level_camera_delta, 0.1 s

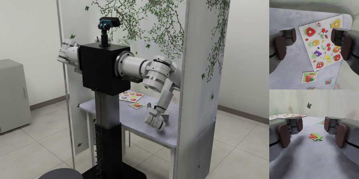R 165 828 1894, -3 9 100, 100 6 2, 69. L -237 752 2179, 17 97 20, 64 -26 73, 102. Camera 869, 0 34 94, 100 0 0

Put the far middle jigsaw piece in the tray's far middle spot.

R507499492500501499501 L500500500500500500500
